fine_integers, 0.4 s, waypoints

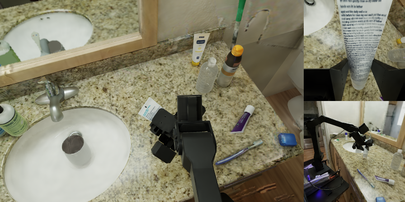R 336 -253 99, 53 -26 -81, 15 -91 39, 37. Camera 146 0 758, 39 -35 -85, -67 -74 -1
33643,-25278,9882,26696,3586,7346,3714

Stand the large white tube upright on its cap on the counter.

32515,-27112,11395,25043,-960,11686,3185
